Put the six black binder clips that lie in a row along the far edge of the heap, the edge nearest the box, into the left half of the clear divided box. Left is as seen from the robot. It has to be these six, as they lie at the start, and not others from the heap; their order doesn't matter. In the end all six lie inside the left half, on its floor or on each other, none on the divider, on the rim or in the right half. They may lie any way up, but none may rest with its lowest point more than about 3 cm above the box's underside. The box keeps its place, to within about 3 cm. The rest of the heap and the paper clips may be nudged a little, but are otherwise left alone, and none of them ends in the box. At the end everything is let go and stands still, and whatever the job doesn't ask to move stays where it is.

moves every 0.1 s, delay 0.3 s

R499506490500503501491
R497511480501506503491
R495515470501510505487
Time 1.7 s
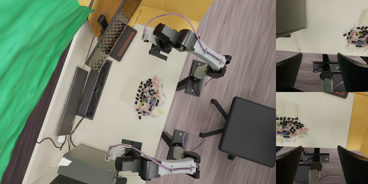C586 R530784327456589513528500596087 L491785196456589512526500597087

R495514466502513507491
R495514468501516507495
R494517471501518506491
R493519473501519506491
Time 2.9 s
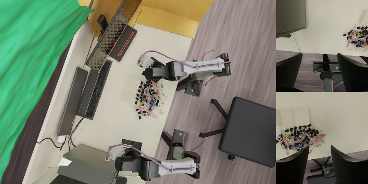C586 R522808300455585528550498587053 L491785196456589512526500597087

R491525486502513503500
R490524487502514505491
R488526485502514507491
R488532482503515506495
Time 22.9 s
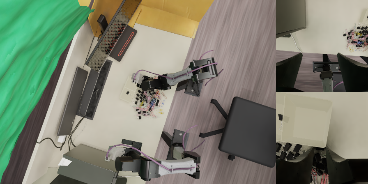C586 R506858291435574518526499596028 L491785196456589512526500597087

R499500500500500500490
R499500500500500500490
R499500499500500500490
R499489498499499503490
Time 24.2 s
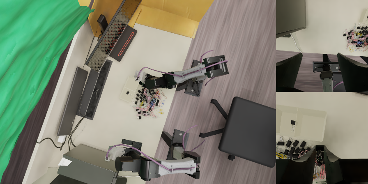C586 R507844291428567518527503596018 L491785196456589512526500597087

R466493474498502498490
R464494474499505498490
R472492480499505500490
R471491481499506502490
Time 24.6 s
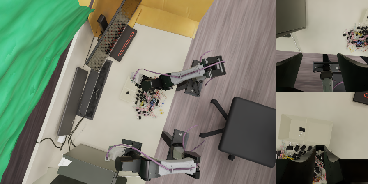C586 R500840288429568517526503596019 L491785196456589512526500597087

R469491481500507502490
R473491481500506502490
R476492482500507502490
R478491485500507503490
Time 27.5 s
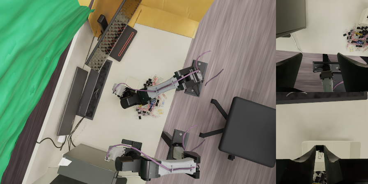C586 R479845276436570532540495592019 L491785196456589512526500597087

R501513500501500496490
R501515500501500496490
R501519500501500496490
R500518500501500496490
R499517500501500497490
R499516499
R498514499501500498490
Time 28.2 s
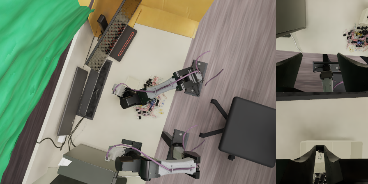C586 R479848276438571533540493591019 L491785196456589512526500597087

R499514500
R499515500
R498514500
R499511500
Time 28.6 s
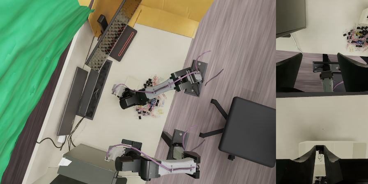C586 R479852276439572533540492591019 L491785196456589512526500597087

R501510500
R501508501
R501508501
R501508501
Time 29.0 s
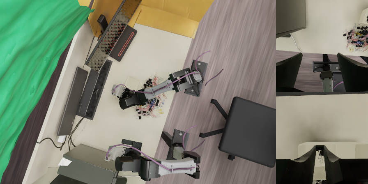C586 R478853276439572533540492591019 L491785196456589512526500597087

R501508501
R501507501
R500504500
R500501500
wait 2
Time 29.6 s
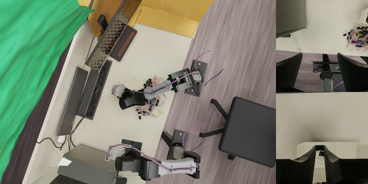C586 R479855276440573533540491591019 L491785196456589512526500597087

hold
R500499500500500500514
R500499500500500500510
R500499500500500500507
hold
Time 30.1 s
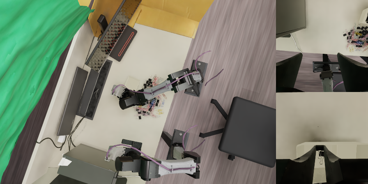C586 R479856276440573534540490591020 L491785196456589512526500597087

hold
hold
R498487500499500502500
R497475499498500505500
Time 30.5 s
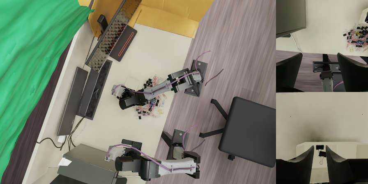C586 R479856276440573534540490591029 L491785196456589512526500597087

R497464499498500506500
R498454499497500508500
R501450502496499509500
R505452505495498508500
R513462506495494506500
R517472505494490503500
R520481503494485503500
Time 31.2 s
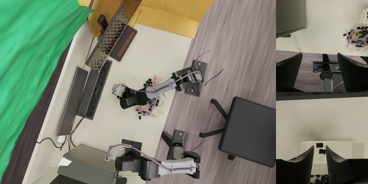C586 R479847276437570532540494591029 L491785196456589512526500597087

R520485503493482503500
R525488503494478504500
R527490501495475505500
R530490500496473507500
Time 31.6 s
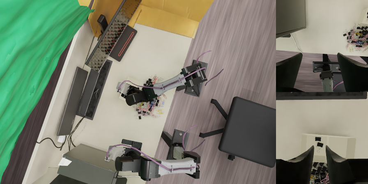C586 R485842276432569523532500595029 L491785196456589512526500597087

R530491499497472508500
R529491498499473510500
R527492497500474511500
R524498496501477509500
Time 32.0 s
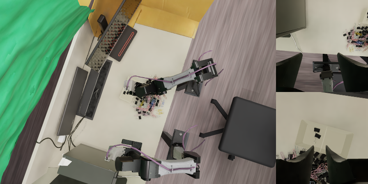C586 R494841278425566505512506599029 L491785196456589512526500597087

R521504497502480507500
R514511497502485503500
R509513498501489500500
R505511499501492499500
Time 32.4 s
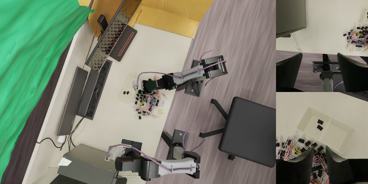C586 R501841278420559490492507599029 L491785196456589512526500597087

R504514500500494497500
R505514500500495497500
R504512500500496498500
R503509501500497499500
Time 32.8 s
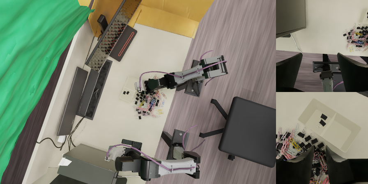C586 R505846277421559482481505598029 L491785196456589512526500597087

R500507499500497499500
R498505498500496499500
R496504496499496500500
R495499496499497501500
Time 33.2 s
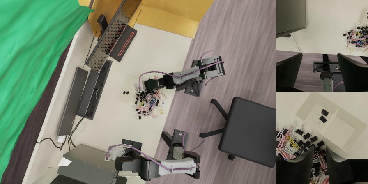C586 R505850277423561481480504598029 L491785196456589512526500597087

R495496496499497502500
R495494497499497502500
R495494498499497502500
R495493498499498502500
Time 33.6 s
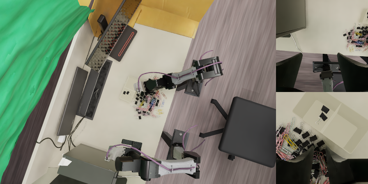C586 R506853277425563481479504598029 L491785196456589512526500597087

R495493498498497502500
R495493498498498502500
R495493498499498502500
R495494500
R496495501
R498497501
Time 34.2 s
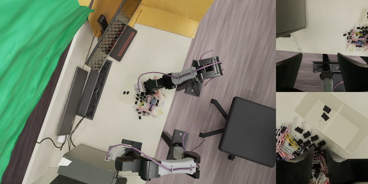C586 R506853276425563479477505597029 L491785196456589512526500597087

R499498500
hold
hold
R497503501
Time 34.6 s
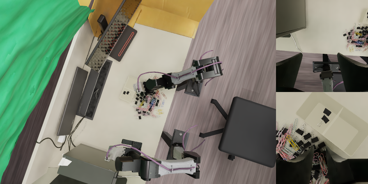C586 R505852276425562478476505597029 L491785196456589512526500597087

R495507502501501501500
R495512502
R499516502502501498500
R501516503502501497500
R502515503502501497500
R502513502502501497500
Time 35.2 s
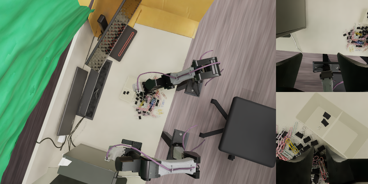C586 R502852275423560478476505597029 L491785196456589512526500597087

R502512502502501497500
R501512502
R500509501
R501508501
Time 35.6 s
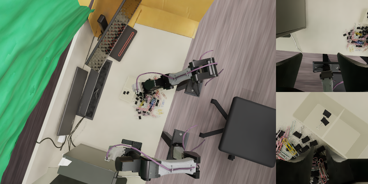C586 R502855275424561478476505597029 L491785196456589512526500597087

R501505502
R501505502
R501505501
R501505502
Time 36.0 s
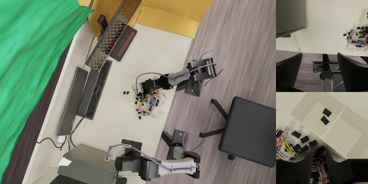C586 R502856275424562478476505597029 L491785196456589512526500597087

R501505502
R501503501
R501502500
R502502500
R501502500
R501502500
